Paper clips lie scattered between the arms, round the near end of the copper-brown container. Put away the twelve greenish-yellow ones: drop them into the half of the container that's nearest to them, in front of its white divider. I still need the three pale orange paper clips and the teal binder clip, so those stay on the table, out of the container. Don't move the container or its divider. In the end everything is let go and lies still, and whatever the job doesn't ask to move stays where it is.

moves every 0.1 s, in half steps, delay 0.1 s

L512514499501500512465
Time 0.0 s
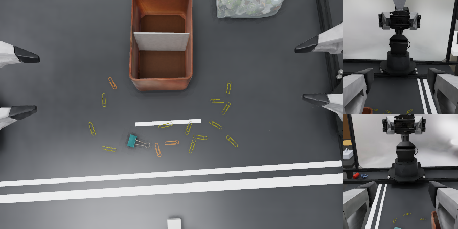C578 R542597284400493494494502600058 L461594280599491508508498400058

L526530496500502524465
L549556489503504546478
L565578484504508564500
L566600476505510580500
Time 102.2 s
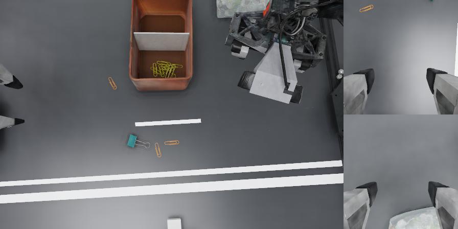C578 R544643307500600500404500527057 L436636284551585508515500401056

hold
hold
hold
hold
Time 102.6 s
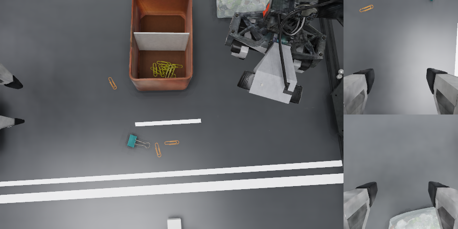C578 R544644307500600500404500527057 L436636284551585508515500401056

hold
hold
hold
hold
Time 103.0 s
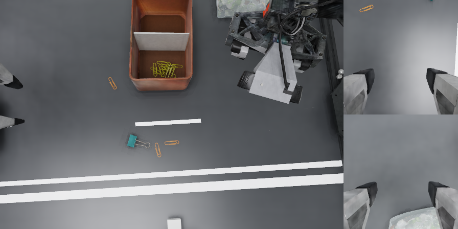C578 R544644307500600500404500527057 L436636284551585508515500401056

hold
hold
hold
hold
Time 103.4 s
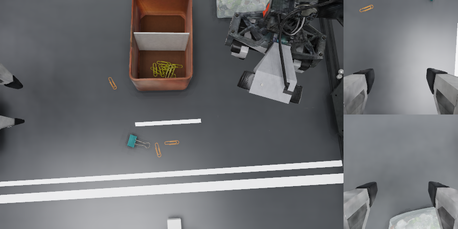C578 R544644307500600500404500527057 L436636284551585508515500401056

done
